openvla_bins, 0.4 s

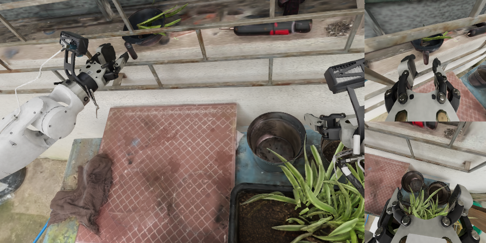R 305 -26 534, 5 -43 90, 95 -25 -17, 120. L -174 -184 747, 55 -71 43, 82 37 -44, 40. Camera 872, -25 -47 -85

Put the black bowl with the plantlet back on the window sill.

128 128 128 128 128 128 255 95 170 103 127 128 128 177
